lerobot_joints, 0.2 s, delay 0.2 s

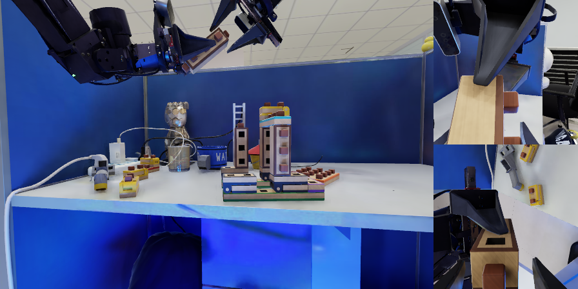R joints 23 103 118 -67 -39 38, 361 -35 325, 17 77 -62, 4 -63 -77, 51. L joints -23 104 61 64 62 -17, 359 -6 302, 8 -98 18, -100 -8 0, 43. Camera -54 -23 124, 100 1 -4, 1 -100 -1
{"right_j1.pos": 23.2, "right_j2.pos": 102.8, "right_j3.pos": 117.7, "right_j4.pos": -66.6, "right_j5.pos": -39.1, "right_j6.pos": 38.1, "right_grip.pos": 58, "left_j1.pos": -23.3, "left_j2.pos": 104.2, "left_j3.pos": 61.3, "left_j4.pos": 64.1, "left_j5.pos": 62.0, "left_j6.pos": -17.2, "left_grip.pos": 49}

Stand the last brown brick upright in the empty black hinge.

{"right_j1.pos": 24.4, "right_j2.pos": 103.3, "right_j3.pos": 116.5, "right_j4.pos": -63.5, "right_j5.pos": -37.2, "right_j6.pos": 39.5, "right_grip.pos": 58, "left_j1.pos": -23.3, "left_j2.pos": 104.2, "left_j3.pos": 61.3, "left_j4.pos": 64.1, "left_j5.pos": 62.0, "left_j6.pos": -17.2, "left_grip.pos": 33}
